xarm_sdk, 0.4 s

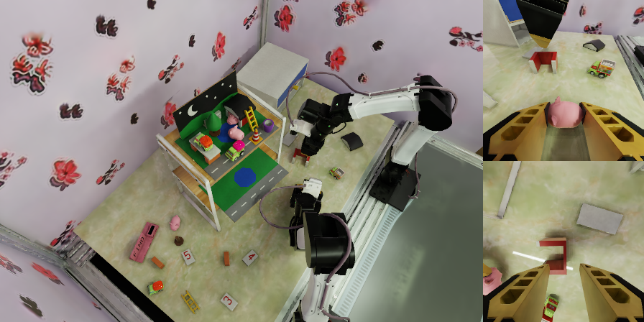R 304 -210 70, 24 8 -97, 30 -95 -1, 40. L 215 -80 34, 29 -88 -39, -95 -31 0, 42. Camera 119 448 1024, 31 -42 -86, -81 -59 0
right.set_servo_cartesian([303.7, -209.9, 69.9, -179.6, -15.0, 17.2])
right.set_gripper_position(363)
left.set_servo_cartesian([215.1, -80.4, 34.1, -179.5, -67.3, -72.4])
left.set_gripper_position(388)

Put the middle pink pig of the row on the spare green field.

right.set_servo_cartesian([303.7, -209.9, 69.8, -179.6, -15.0, 17.2])
left.set_servo_cartesian([215.5, -81.0, 41.3, -179.1, -67.8, -72.9])
left.set_gripper_position(354)
